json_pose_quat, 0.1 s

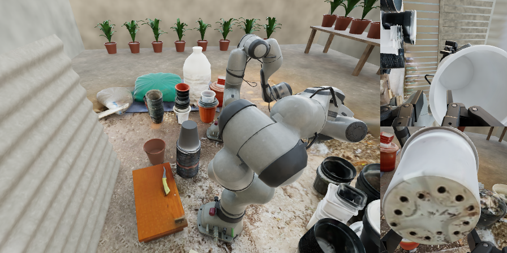R 366 27 406, 9 89 -45, 98 -1 18, 86. L 366 143 372, -3 -97 25, 1 25 97, 34. Camera -121 -803 932, -11 79 -60, 99 14 0
{"right": {"position": [0.366, 0.027, 0.406], "rotation": [0.310, -0.574, -0.631, -0.421], "gripper": 0.086}, "left": {"position": [0.366, 0.143, 0.372], "rotation": [0.792, 0.611, -0.009, -0.013], "gripper": 0.034}}

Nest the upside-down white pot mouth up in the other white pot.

{"right": {"position": [0.366, 0.028, 0.405], "rotation": [0.310, -0.574, -0.632, -0.419], "gripper": 0.074}, "left": {"position": [0.366, 0.131, 0.372], "rotation": [0.791, 0.611, -0.009, -0.011], "gripper": 0.031}}
